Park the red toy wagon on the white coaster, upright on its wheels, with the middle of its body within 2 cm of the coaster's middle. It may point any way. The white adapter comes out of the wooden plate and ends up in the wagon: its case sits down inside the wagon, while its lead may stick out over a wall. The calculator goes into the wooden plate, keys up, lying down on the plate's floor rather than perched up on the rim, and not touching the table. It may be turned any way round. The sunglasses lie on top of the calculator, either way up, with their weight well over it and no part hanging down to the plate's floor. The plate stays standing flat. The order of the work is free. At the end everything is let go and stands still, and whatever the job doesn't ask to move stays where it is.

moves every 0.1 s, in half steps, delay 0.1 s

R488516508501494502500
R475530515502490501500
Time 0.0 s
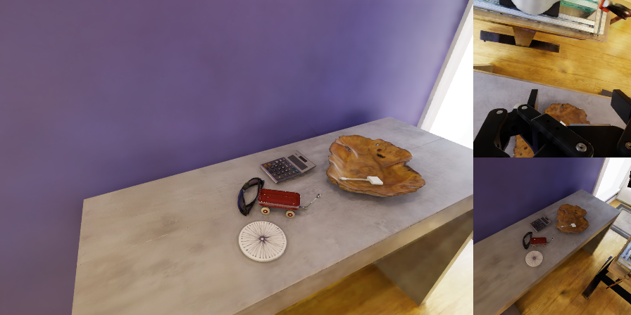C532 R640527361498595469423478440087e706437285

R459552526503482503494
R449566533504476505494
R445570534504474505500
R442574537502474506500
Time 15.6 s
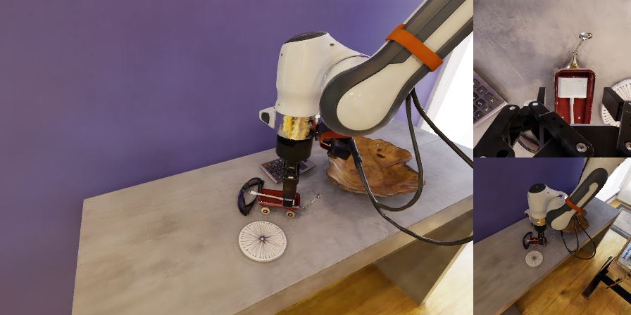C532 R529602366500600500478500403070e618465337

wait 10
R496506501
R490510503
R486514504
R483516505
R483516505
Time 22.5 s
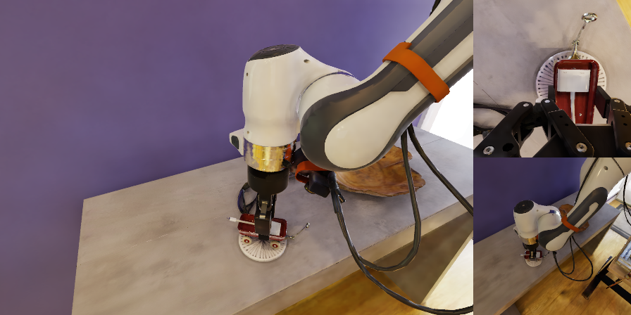C532 R513604343500600500478500402050e611473328

hold
hold
R502498501500500500522
R502498501500500500522
R502498501500500500522
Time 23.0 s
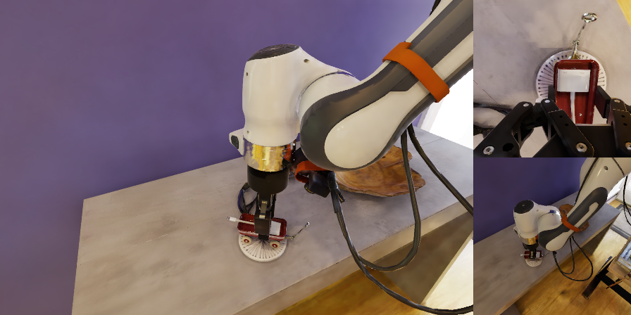C532 R513604343500600500478500402057e611473328

R502500501500500500515
R502500501500500500505
hold
hold
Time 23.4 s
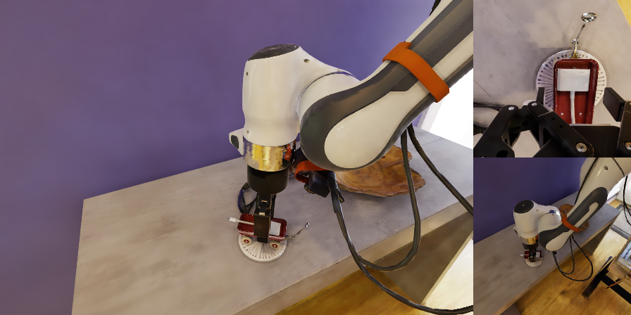C532 R512604343500600500478500403072e611472328

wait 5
R502480499
R502460499
R505424505498502501500
R511394509
R532404533494512502495
R550428553490518503495
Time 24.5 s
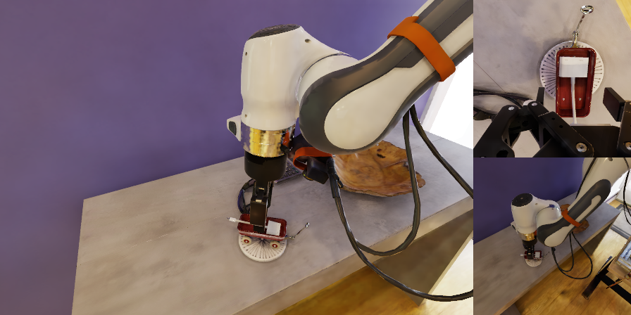C532 R510594346497600501476500403071e614468330

R561458564486522504500
R564482570483524505495
R560496569482524509495
R557500565482524511500
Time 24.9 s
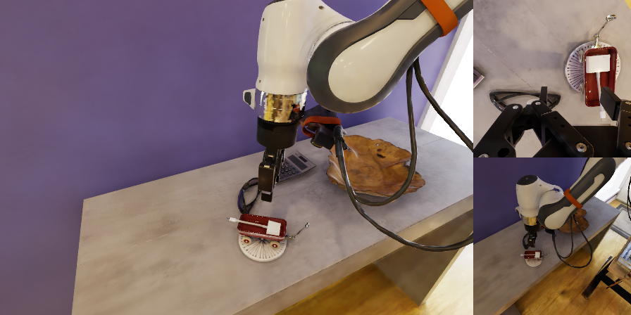C532 R518589359495600497464495407062e619462334

R542498538486516508500
R539494537486516508500
R538492539484518511500
R541494553483520513500
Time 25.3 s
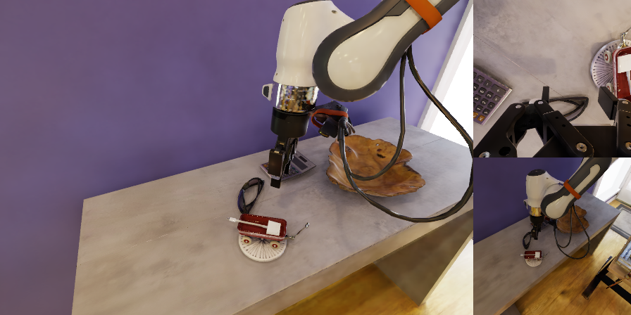C532 R524591369490599492454489412062e622460340

R536492540486514510500
R537494546486516510491
R535494546486518510491
R538494556485520512493
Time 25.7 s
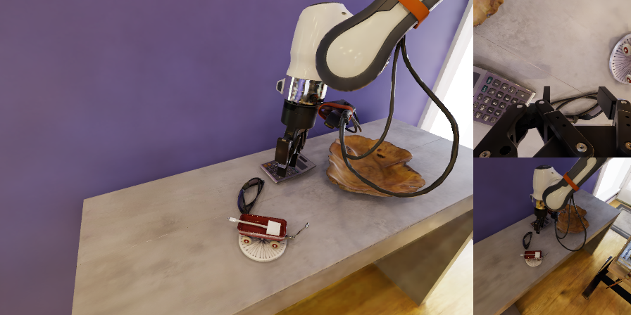C532 R529591378486598489447483417056e625459345

R529492540488514509500
R533494545486516510500
R532494549487518512500
R537494558485522514500
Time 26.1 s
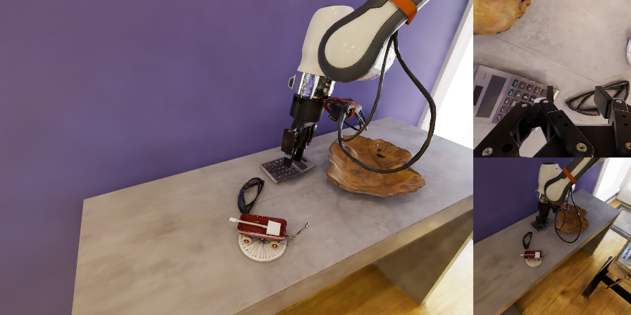C532 R534592388480597485438476425053e629459351

R529494544489514511500
R532494547489516511491
R528494550487518512491
R531496560485522514494
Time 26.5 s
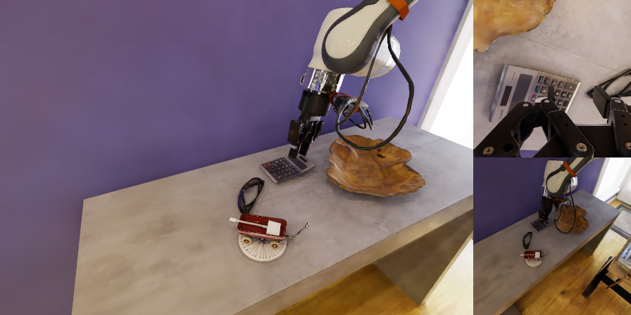C532 R540593398474595483432470433044e633459356

R522496544489514511500
R526500549489516511496
R524504551487518512500
R526506559485522514500
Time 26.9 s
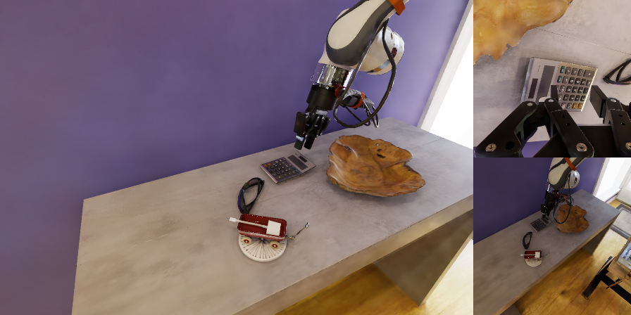C532 R545592407469593482427465441042e636459360

R519508547489514511500
R515512546489514511495
R507512540489514511495
R500514539487514512500
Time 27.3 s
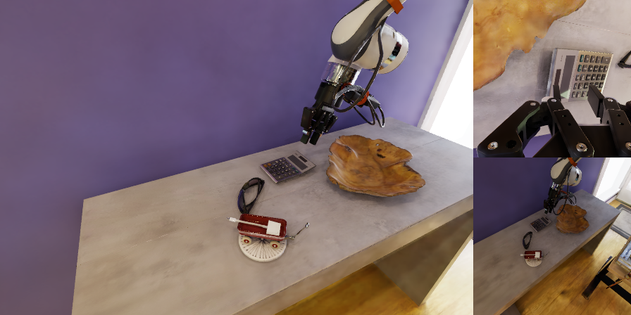C532 R551593416464591482422460452034e640460365

R500512537489514513500
R497512534489510511500
R491508519491506511500
R484512511492504510500
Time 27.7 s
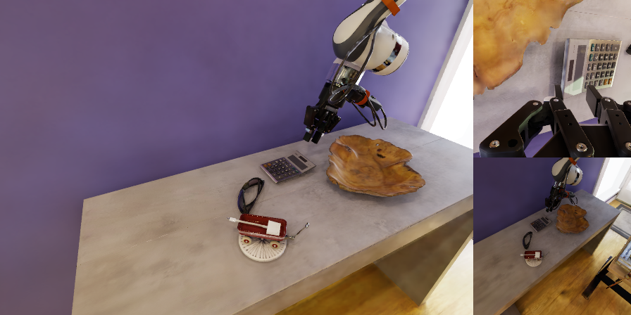C532 R554595421460590482420456458034e642462368

R480514501492502510500
R479518499492504510500
R480520501494504508500
R482522503494504510500
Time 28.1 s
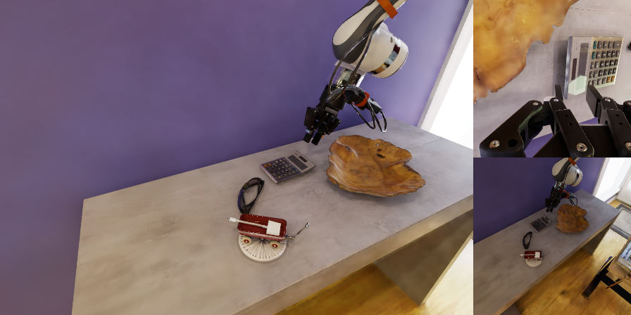C532 R554597422458589480420454462034e642463370

R481522505496504509500
R481516505496504509500
R481510507498502507500
R481504507498500507500
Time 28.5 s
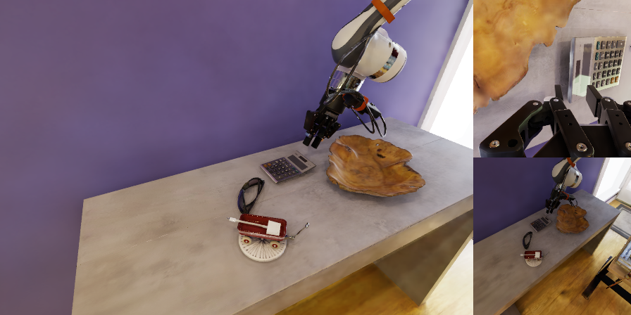C532 R554600422457588480420453464034e642465371

R481502505498500507500
R483502505498500507500
R484502502498500507500
R486502502498500507500
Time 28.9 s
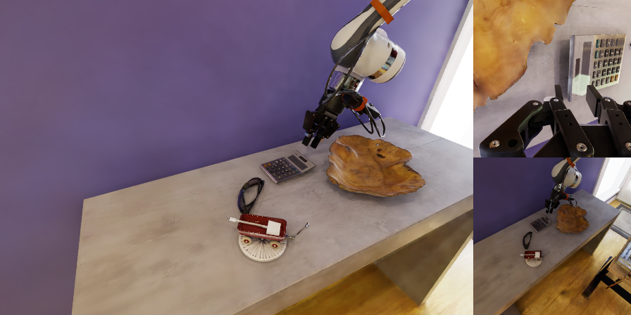C532 R554600422456588480420452464034e642465371

R490502503
R494502502
hold
hold
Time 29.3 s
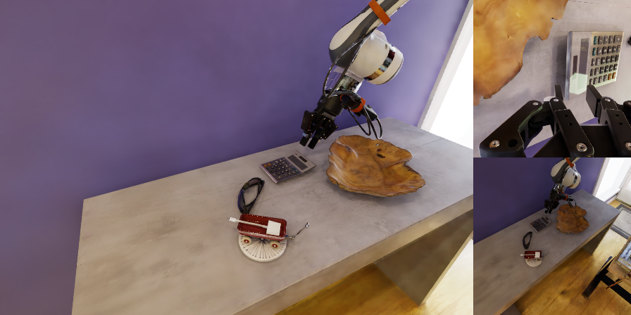C532 R552600423454586480421450465034e642467372

R501498496
R501498498
R503498497
R503498497
R503498497
R503498497
R503498497
R496512493
R487528489
R482540486
R478546489502498499500
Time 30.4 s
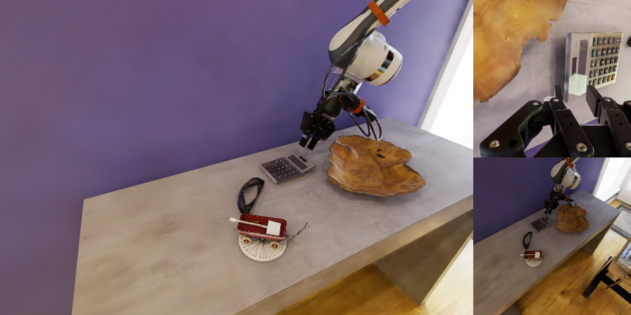C532 R551602421454586478421449465034e641468373

R476542496
R476538502
R474532505
R476528504
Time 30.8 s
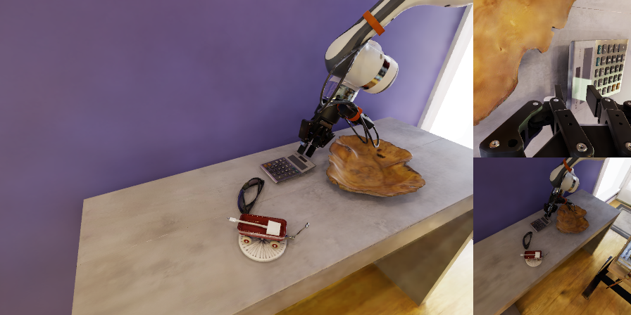C532 R550606419454586477422449464034e640471374

R479524506
R476520504
R474516505
R474514503506502498500
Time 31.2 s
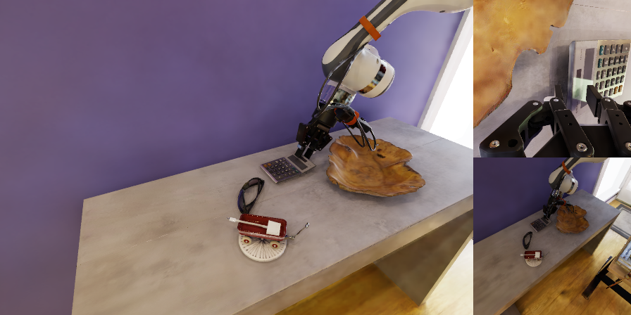C532 R548608418454586477422449464034e638473374

R478512504506502498500
R485512506506504498500
R490510509505504496500
R492510508503504497500
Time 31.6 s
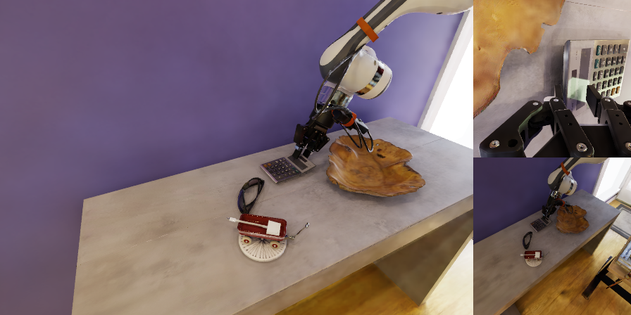C532 R546609418454586477423449463034e637474374

R492510508503504497500
R492510508503504497500
R494510508503504497465
R495508505503504497465
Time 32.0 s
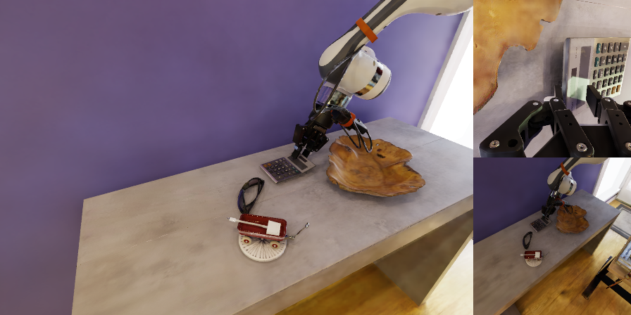C532 R545609418454586478422449464033e637474374

R499506504501502498469
R503504503501500498476
R507506502501500498476
R509508502499500498476
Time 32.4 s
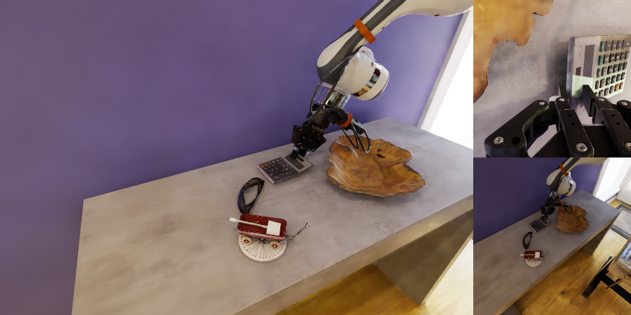C532 R544609419454586479422449464024e636475373

R508508500
R508508500
R508508500
R508506500
R508506500
R508506500
R508506500
R508506498
R506506498
R506506498
R506506498
R506506498
R506506498
R506506498
R506506498
R506506498
R506506498
R506488498
R506470498
R506450498
R505428496
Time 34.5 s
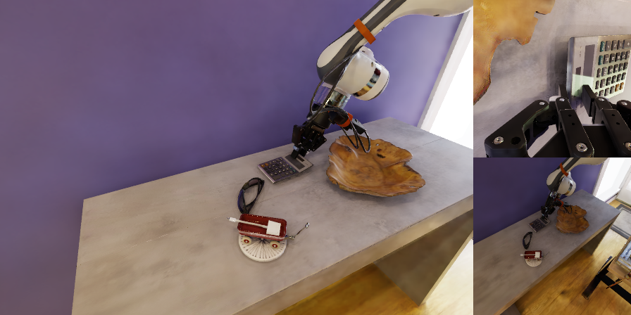C532 R544609419454586480421450464024e636474373

R504412493
R503398487
R504388482498498501480
R505380480498496501482
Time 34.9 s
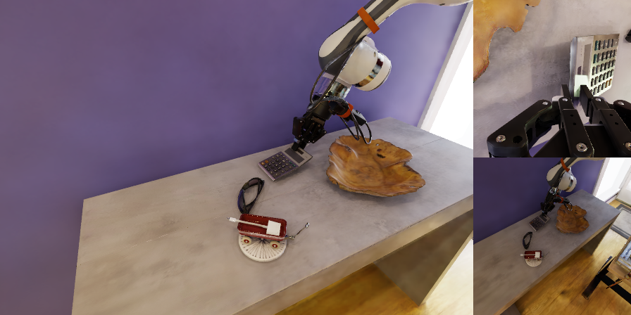C532 R544600422454587481421450465016e638469371

R508368477498496501484
R510358477498496501487
R535362468497488503489
R557368458495482504490
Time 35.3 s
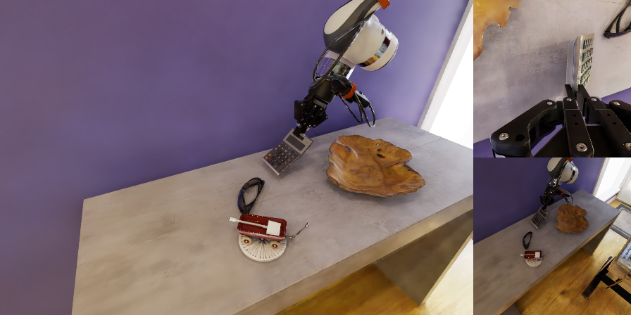C532 R544588422455587481421451465010e641462368

R581398449493474506490
R597426447494468510490
R592448450494468510490
R592458448495468512490
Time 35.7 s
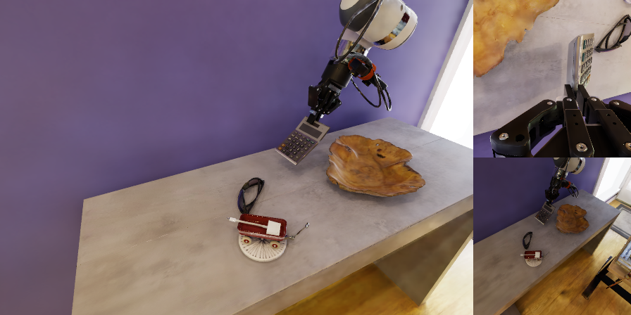C532 R557579419457586474424450458010e647454364

R584460444493466514490
R572458445494468516490
R572454445494468516490
R574454445495468518490
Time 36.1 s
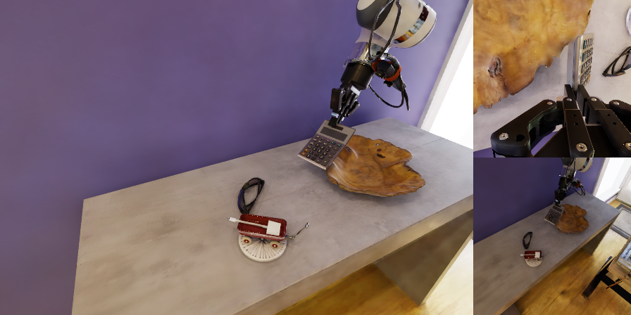C532 R571581416460585465431447450010e653451364

R566452447495470518490
R571458448495470518490
R571462450495470518490
R562464454496472516490
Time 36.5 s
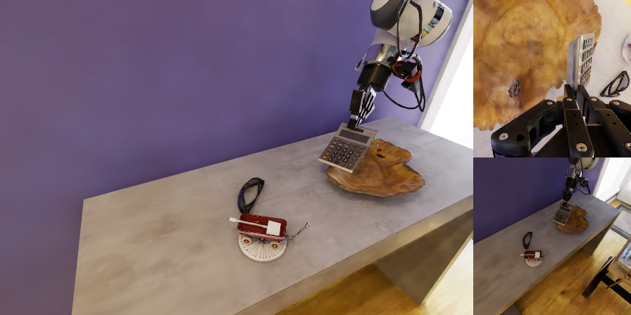C532 R581581412461582459439443445010e657449364

R547476460497476513490
R528486467499480513490
R515490471501484512490
R508490475501486510490
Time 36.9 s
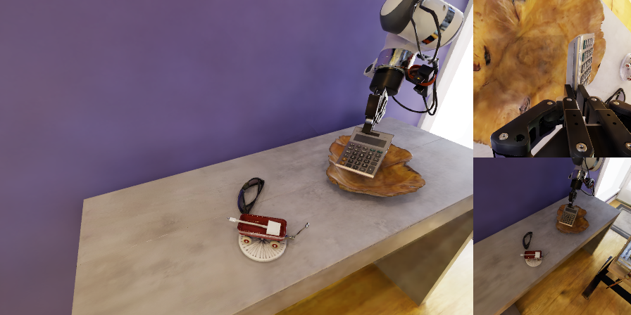C532 R590583408463580454445441441010e659448365

R499492482501488510490
R494494487501490510490
R491494490501492510490
R490496492503494510490
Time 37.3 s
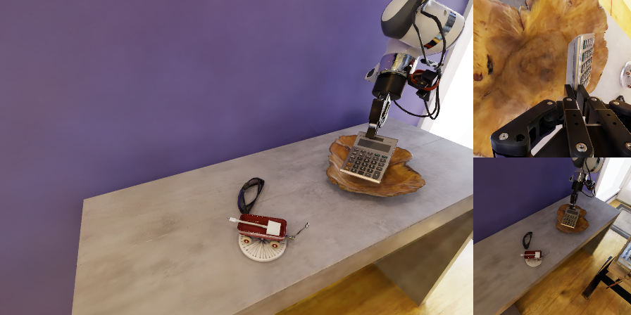C532 R591586406464580452447440440010e659449366

R487494497503494510490
R487494497503494512490
R485488498503494512490
R483482498503494512490
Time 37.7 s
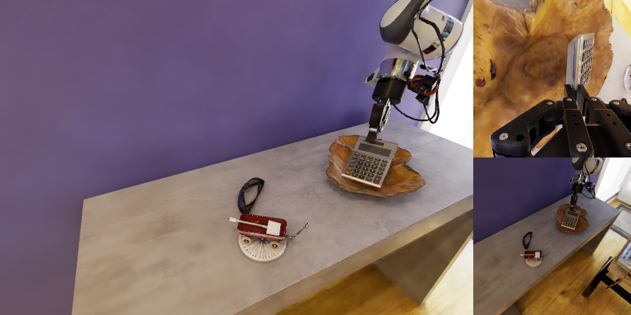C532 R592589406464580452447440440010e659450367

R481476499503496512490
R481474499503496512490
R481472499503496512490
R481472499503496512490
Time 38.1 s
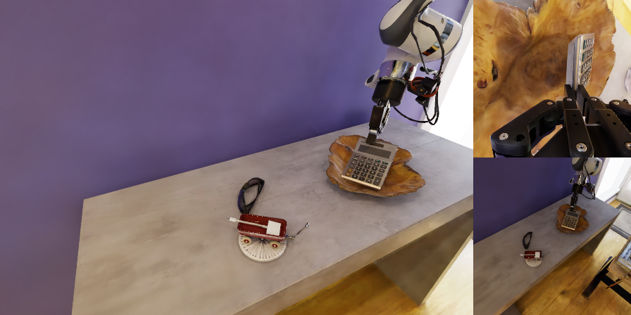C532 R592590406464580452447440440010e659450367

R481472499501496510490
R485474498500498508490
R491478496
R496486495
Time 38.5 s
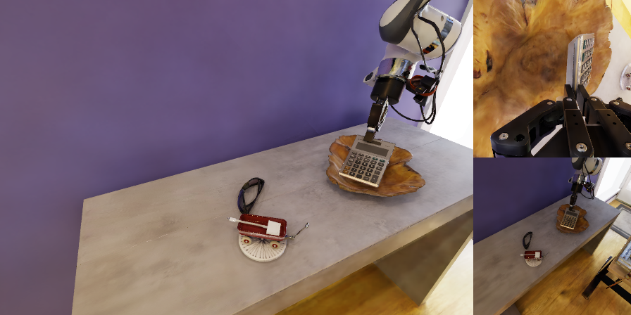C532 R590587407462579452451439438010e659450367

R502492493
R504498493
R504500493
R505502495
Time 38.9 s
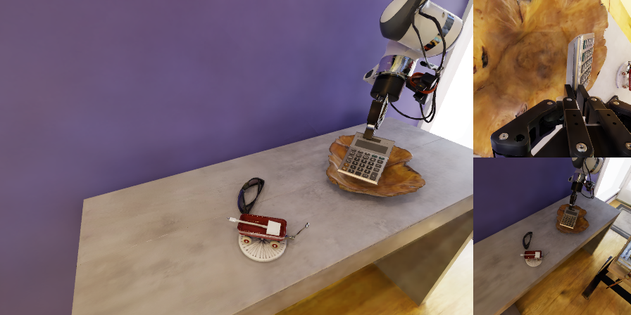C532 R589586406461579452451438438010e660450367

R503502495
hold
hold
hold
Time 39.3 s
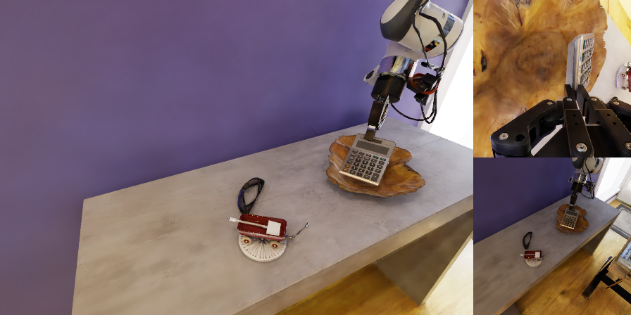C532 R590586406461578451451438439010e660449367

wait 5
R499512502
R498524501
R500536506
R501546510
R505554517
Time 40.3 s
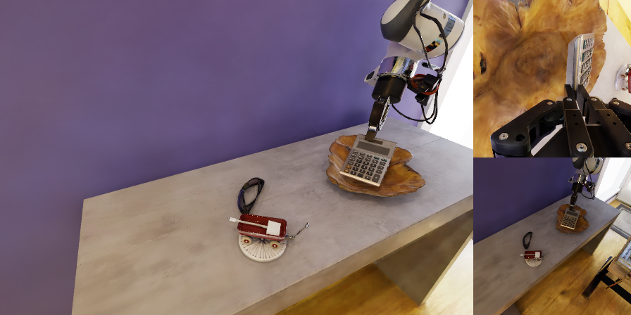C532 R590587405462578451451438439010e660450367

R506558523
R506558529
R505558532
R503552528
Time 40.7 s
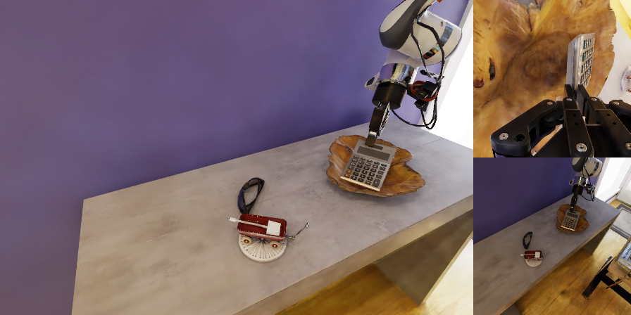C532 R592591406461578451451438439010e660452369

R504558524
R504562522
R504564522
R504562522
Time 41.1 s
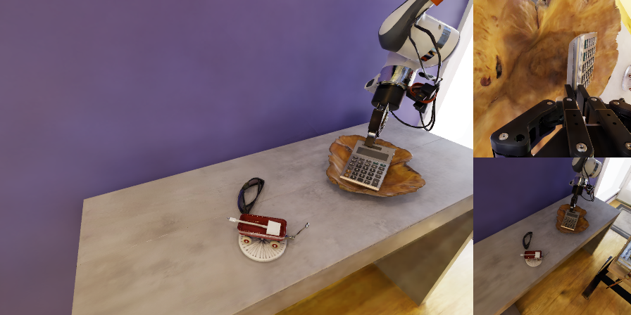C532 R592593407460578451452437439011e660453371

R503564520
R503566520
R503570520
R505572517
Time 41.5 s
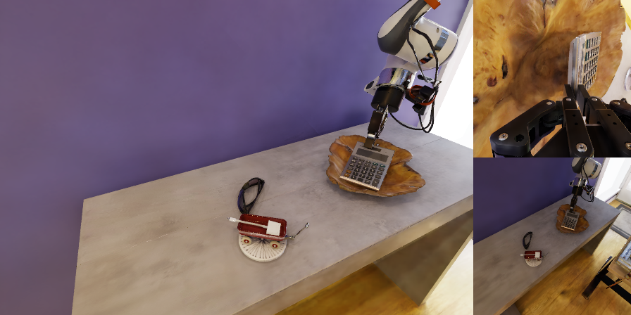C532 R593595408460577451452436440011e660455372

R502566516
R502562514
R501558512505498495490
R499556513505498495490
